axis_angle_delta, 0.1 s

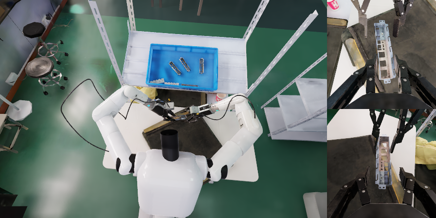R 410 -88 254, -1 76 -65, 96 19 21, 61. L 396 -26 258, 2 -66 -75, -100 -3 1, 34. Camera -169 45 1423, 48 1 -88, 6 -100 2

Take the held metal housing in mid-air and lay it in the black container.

right position: -0.2 0.6 -0.5; rotation: 0.03 0.90 0.43 0.2; gripper: 6.0
left position: 0.0 0.0 0.0; rotation: 0.25 0.42 -0.87 0.1; gripper: 0.0
